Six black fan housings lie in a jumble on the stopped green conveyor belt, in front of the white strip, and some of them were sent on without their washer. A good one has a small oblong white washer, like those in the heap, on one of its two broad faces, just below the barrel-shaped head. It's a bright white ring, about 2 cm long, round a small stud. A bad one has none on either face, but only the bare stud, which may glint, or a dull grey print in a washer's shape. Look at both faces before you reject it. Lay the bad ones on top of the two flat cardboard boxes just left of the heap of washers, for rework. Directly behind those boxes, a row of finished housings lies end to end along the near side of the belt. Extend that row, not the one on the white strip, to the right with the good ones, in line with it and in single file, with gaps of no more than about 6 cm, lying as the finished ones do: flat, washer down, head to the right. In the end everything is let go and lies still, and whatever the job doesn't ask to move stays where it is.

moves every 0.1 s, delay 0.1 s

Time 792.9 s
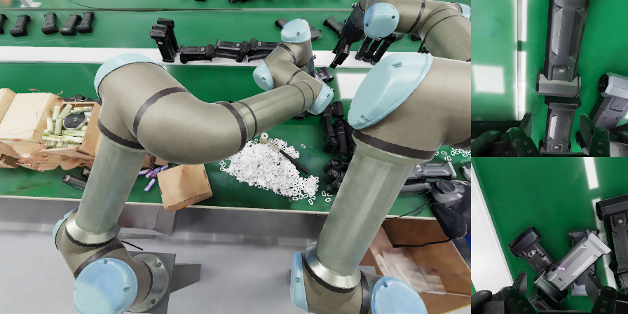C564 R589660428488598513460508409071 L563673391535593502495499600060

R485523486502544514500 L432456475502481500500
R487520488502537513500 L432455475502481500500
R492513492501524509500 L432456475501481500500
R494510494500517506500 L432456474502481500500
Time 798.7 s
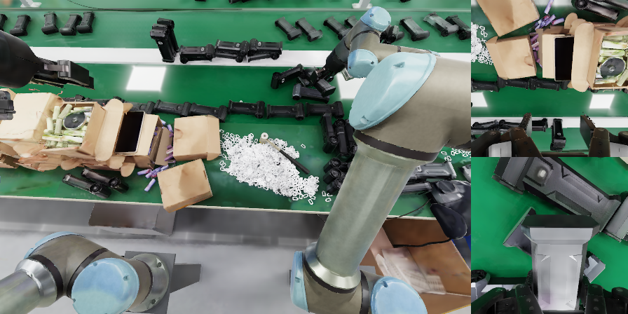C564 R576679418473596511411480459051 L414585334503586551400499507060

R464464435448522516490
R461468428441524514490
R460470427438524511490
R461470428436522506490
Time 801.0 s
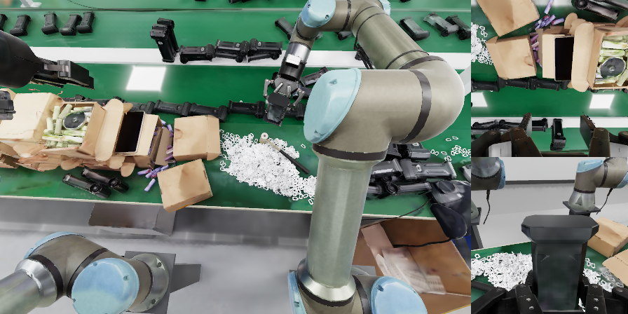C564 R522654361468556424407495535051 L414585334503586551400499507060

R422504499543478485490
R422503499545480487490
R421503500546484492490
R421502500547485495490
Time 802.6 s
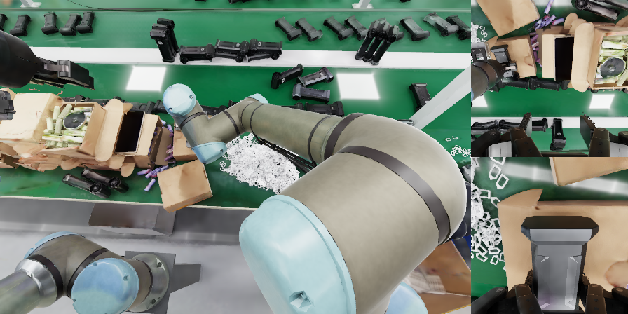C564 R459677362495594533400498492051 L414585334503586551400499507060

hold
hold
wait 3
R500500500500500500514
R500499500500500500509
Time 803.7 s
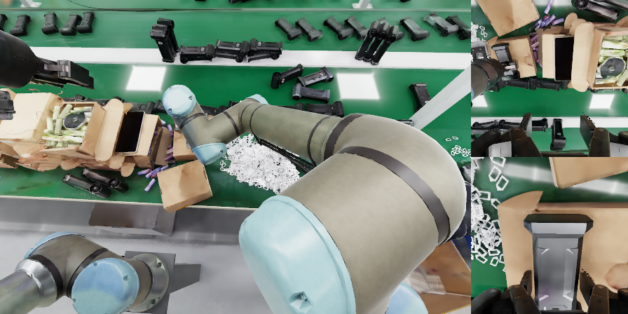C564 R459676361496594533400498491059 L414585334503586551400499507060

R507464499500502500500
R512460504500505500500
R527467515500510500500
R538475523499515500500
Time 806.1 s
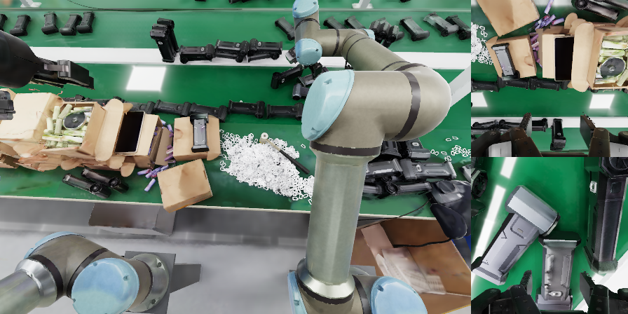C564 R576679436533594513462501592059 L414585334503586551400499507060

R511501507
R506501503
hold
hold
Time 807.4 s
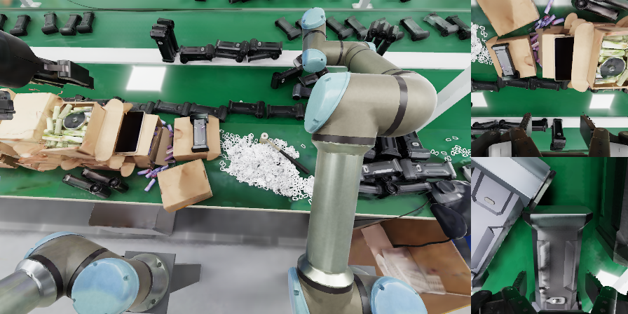C564 R587694441533593513465500594071 L414585334503586551400499507060

R501505500
R500502500
hold
hold
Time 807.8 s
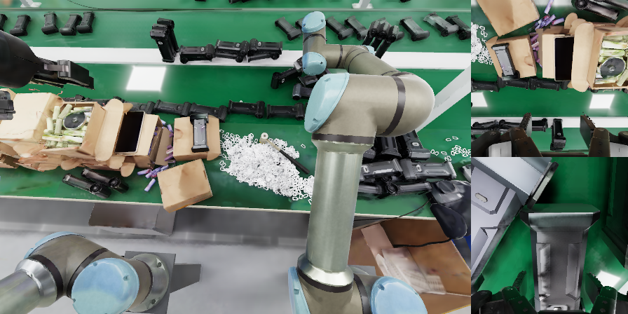C564 R587696441533594512465500594071 L414585334503586551400499507060

hold
R500500500500500500460
R500499500500500500460
R500498500500500500460
R500498500500500500460
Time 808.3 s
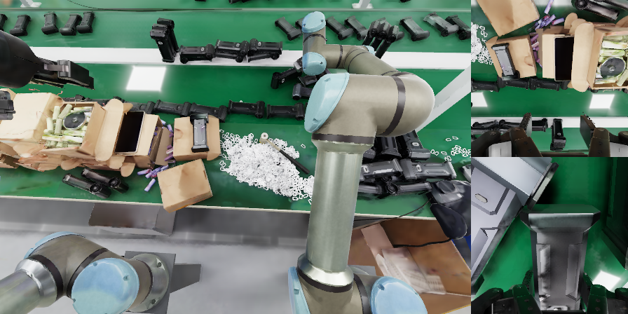C564 R587696441533594512465500594053 L414585334503586551400499507060

R500492500500500500460
R501490501500500500460
R502476498500500500460
R503464497
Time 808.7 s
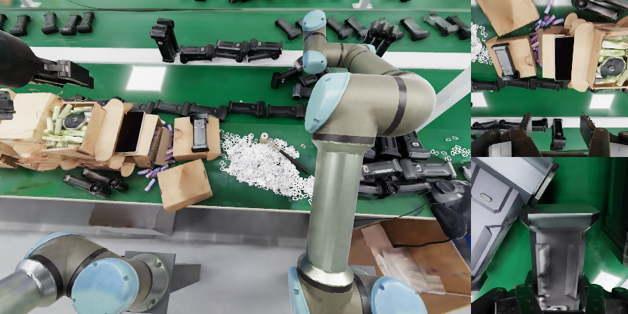C564 R587694440533594512465500594051 L414585334503586551400499507060

R504444490
R504434486
R498432474493498503490
R491438466486496507490
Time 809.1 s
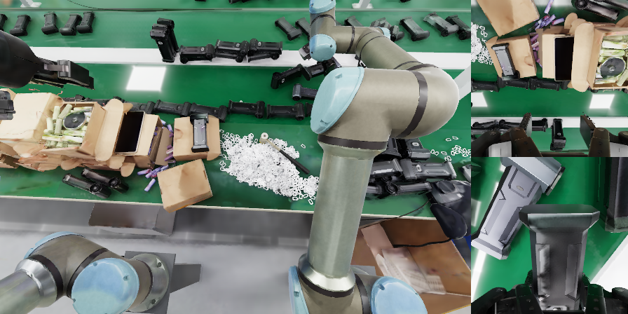C564 R588675436533594511465501594051 L414585334503586551400499507060

R479454451474493514490
R472465442467492519490
R463480432459492525490
R460488427456493529490
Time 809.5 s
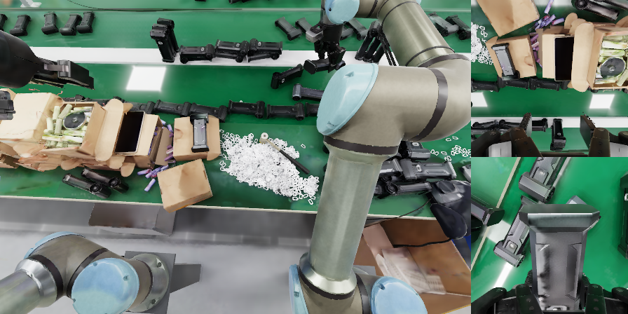C564 R581659418515597481455524586051 L414585334503586551400499507060

R457491424455497532490
R457491424456500533490
R455491430457505533490
R454490436458507533490
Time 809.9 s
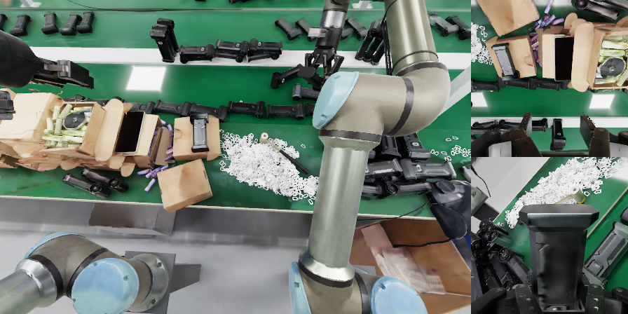C564 R565656391482571432438545564051 L414585334503586551400499507060

R458490451463510528490
R463491462468510524490
R474493478478509515490
R481496486484507511490
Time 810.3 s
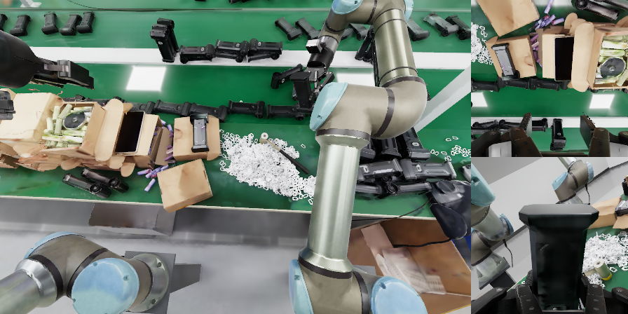C564 R550652373456525414428547551051 L414585334503586551400499507060

R491498495493503504490
R496500498497501502490
hold
hold
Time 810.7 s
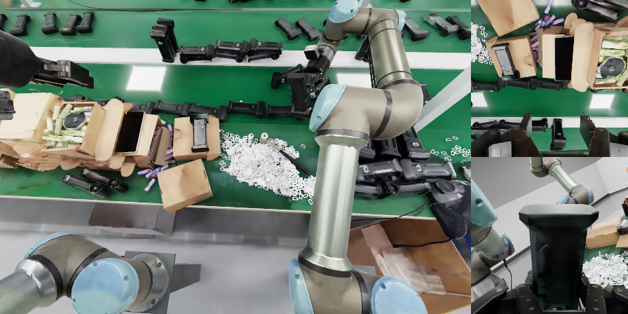C564 R547651371451514414427548549051 L414585334503586551400499507060

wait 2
R494500497504498502490
R489501494508497504490
R474500487517492510490
R463500481524488514490
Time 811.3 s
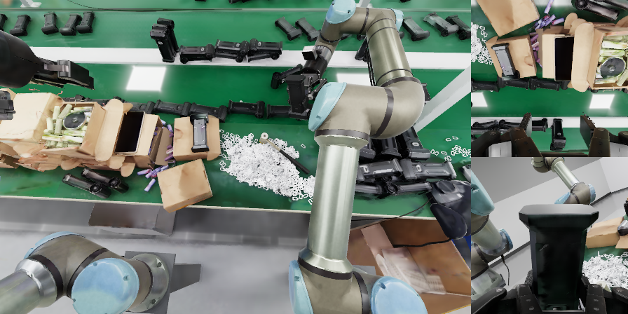C564 R544652370452517414424542550051 L414585334503586551400499507060

R446500473534480521490
R438501469539476525490
R431501466541471529490
R430501465540469530490
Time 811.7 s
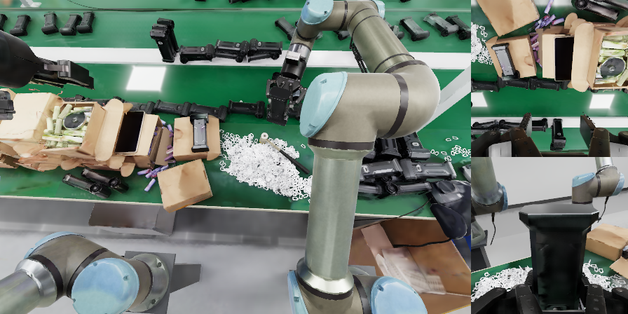C564 R525653360466542416407500538051 L414585334503586551400499507060

R429501465539465530490
R428501465538463530490
R428501466537460530490
R428501466536459530490
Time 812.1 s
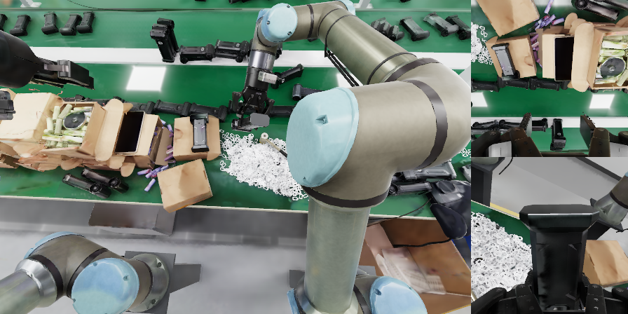C564 R500654348478570432410458485051 L414585334503586551400499507060

R428500466536456529490
R428500466535455528490
R428500466535453526490
R428501466534453525490
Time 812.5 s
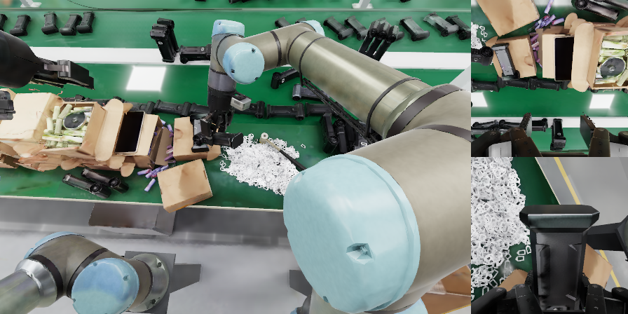C564 R474655336481588457454453425051 L414585334503586551400499507060

R431504468532455523490
R436507470530457521490
R449517476524466516490
R460525480520473513490
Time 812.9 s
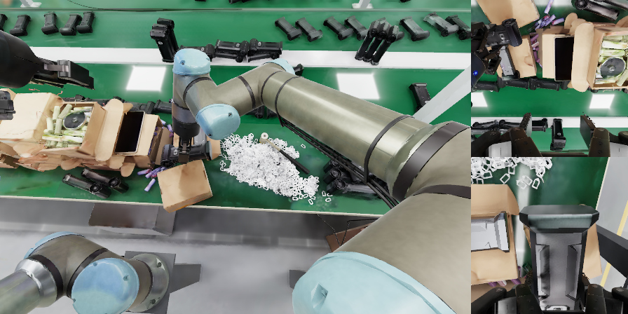C564 R450657325472594481513484402051 L414585334503586551400499507060

R478535489511485507490
R488540493506492504490
R497535499
R498528499
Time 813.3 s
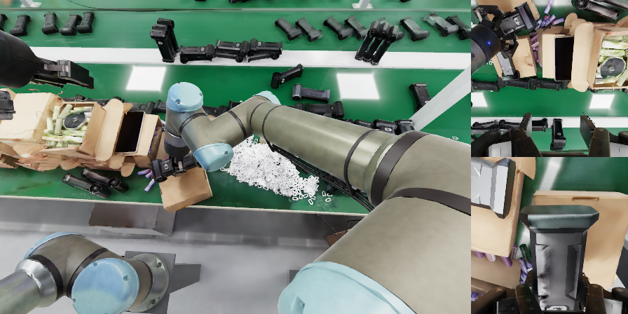C564 R442668321467594488532500405051 L414585334503586551400499507060

R499516500
R500510500
R500503500
hold
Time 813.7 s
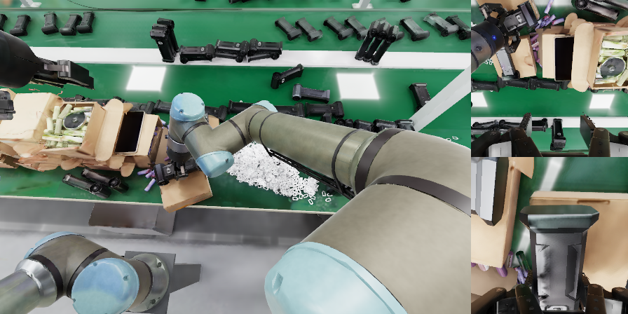C564 R441675320466593489533500406051 L414585334503586551400499507060

hold
hold
R500500500500500500514
R500500500500500500509
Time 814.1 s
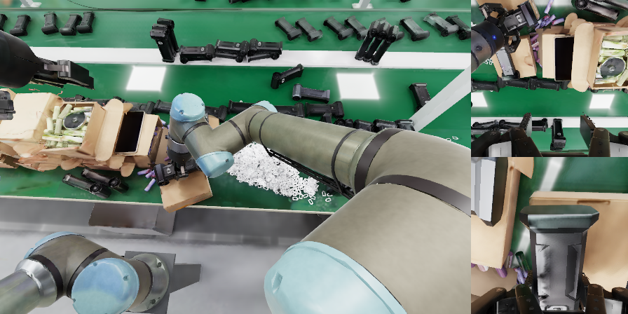C564 R441675320466593489533500406051 L414585334503586551400499507060

R501497501500500500509
R502494501500500500507
R508485504499503500500
R513477508498507499500
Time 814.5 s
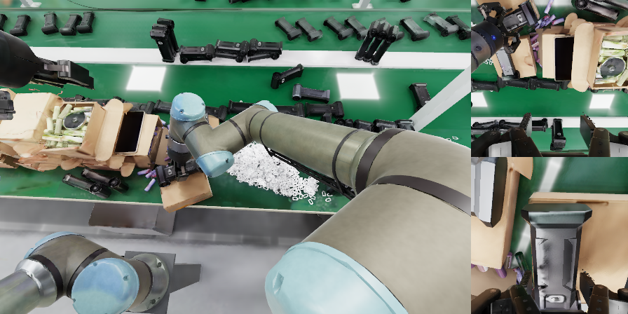C564 R442675320467593488533500405059 L414585334503586551400499507060

R527472518495518498500
R537472525492527497500
R552479536488542497500
R558486540486550496500
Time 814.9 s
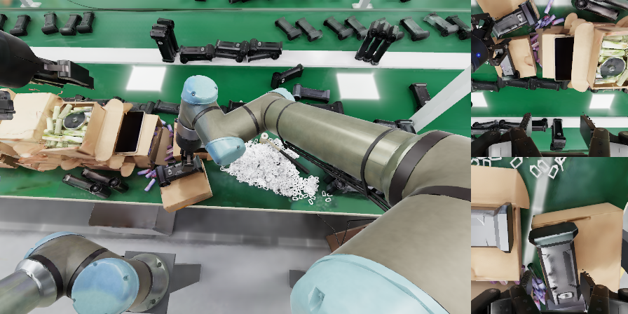C564 R450667326466594489515494401059 L414585334503586551400499507060

R564492544484557496500
R565493545483557497500
R567495546482558498500
R567495546482558498500
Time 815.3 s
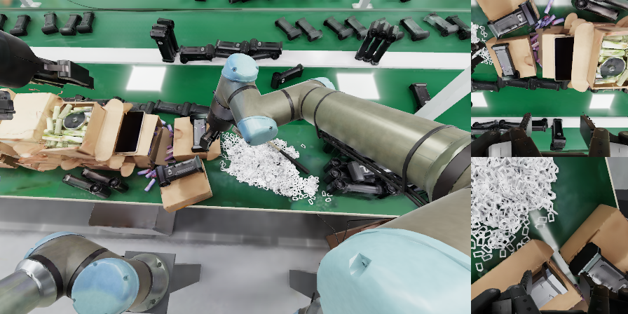C564 R474663343465594495444474422059 L414585334503586551400499507060

R567494546482559498500
R566493547483559499500
R566496546484557500500
R566499546484554500500
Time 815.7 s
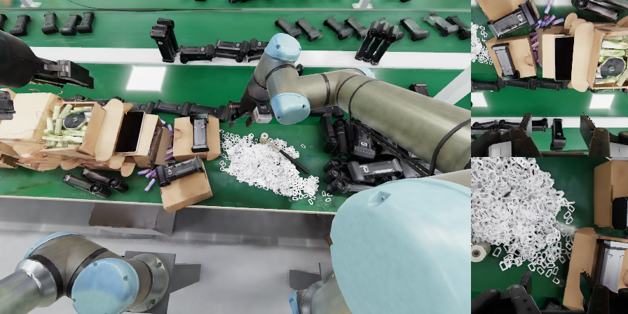C564 R496662357465594499409465478059 L414585334503586551400499507060

R566505546485549501500
R566507546485546501500
R566512545487542502500
R565514545488540502500
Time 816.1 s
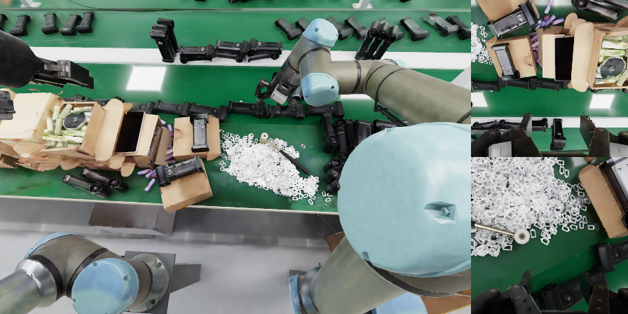C564 R522663376465594504419468549059 L414585334503586551400499507060

R565517545489539502500
R565516546489538502500
R565516546488538502500
R565516545488538503500
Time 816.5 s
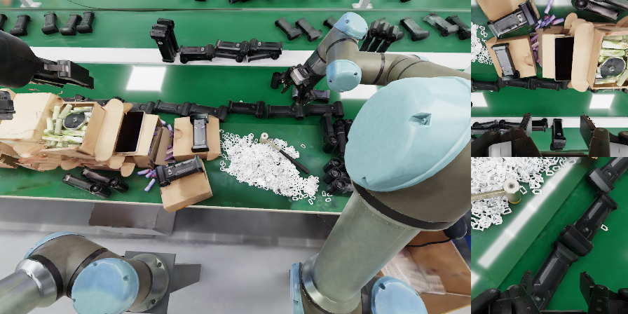C564 R546669392465593508453476585059 L414585334503586551400499507060

R564516544488538503500
R565516544489538503500
R556514539491533503500
R548513533492528503500
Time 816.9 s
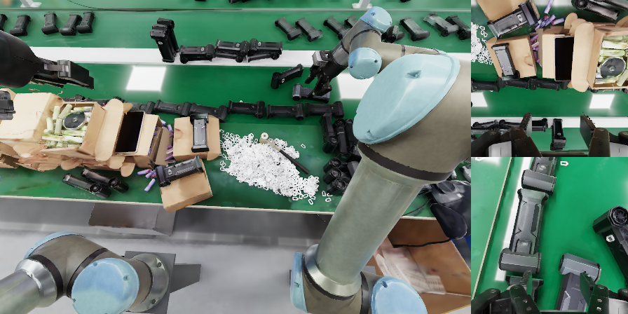C564 R568675408466594510499488599059 L414585334503586551400499507060

R532509521495519502500
R522506515496513501500
R510502506498506500500
R505500504
